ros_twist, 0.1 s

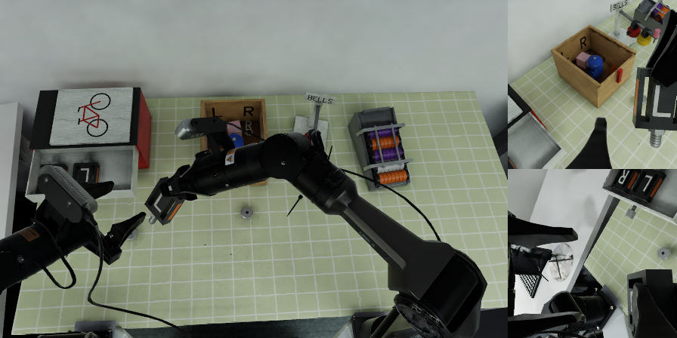R 243 94 309, 3 80 -60, 47 -54 -70, 18. L 209 168 331, 60 -58 -56, -71 -70 -4, 69. Camera -1 -7 909, 41 -6 -91, -5 -100 4

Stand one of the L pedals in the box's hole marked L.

right_twist: {linear: {x: 0.049, y: -0.029, z: -0.008}, angular: {x: -0.15, y: -0.09, z: -0.05}}
right_gripper: {position: 0.004}
left_twist: {linear: {x: 0.058, y: 0.046, z: -0.016}, angular: {x: 0.05, y: 0.14, z: 0.23}}
left_gripper: {position: 0.062}
